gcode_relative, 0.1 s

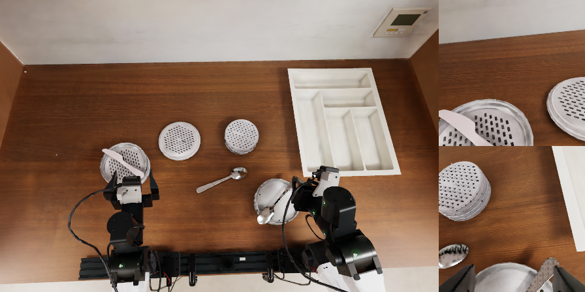R 210 -210 175, 78 12 -62, -7 -96 -27, 47. L 245 270 168, 98 10 -19, 8 -99 -13, 93. Camera 35 45 931, 36 -3 -93, -3 -100 2

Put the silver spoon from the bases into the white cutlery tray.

T1 G91 G1 X-7.6 Y8.2 Z-3.8 A0.8 B8.6 C-3.9 S40.1
